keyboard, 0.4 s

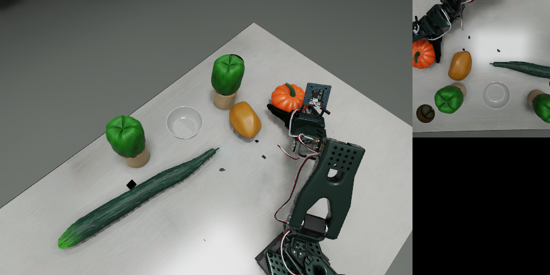R 240 526 353, 25 37 89, 97 -4 -26, 90. Camera 553, 2 89 45, 100 -2 0

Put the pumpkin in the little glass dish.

> i1 x14
